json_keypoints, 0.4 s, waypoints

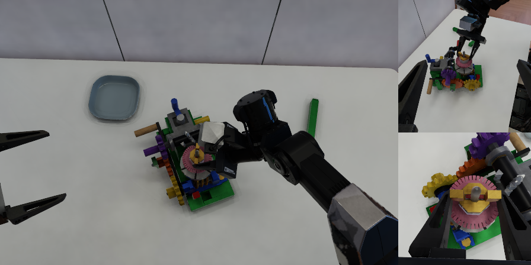R 317 11 162, 5 79 -61, 100 -6 1, 46. L 213 224 400, 41 -88 -23, -91 -42 -1, 97. Camera 71 4 894, 38 1 -93, 3 -100 0
{"right": {"points": [311.2, -84.4, 235.0, 284.3, 12.4, 161.6, 349.9, 8.6, 162.0]}, "left": {"points": [164.6, 329.9, 428.2, 160.2, 199.5, 400.1, 266.3, 248.0, 400.9]}}

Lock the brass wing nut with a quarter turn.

{"right": {"points": [291.6, -82.3, 234.3, 305.8, 12.4, 161.3, 325.8, 7.2, 161.3]}, "left": {"points": [164.5, 329.9, 428.0, 160.0, 199.5, 400.0, 266.3, 248.0, 400.7]}}
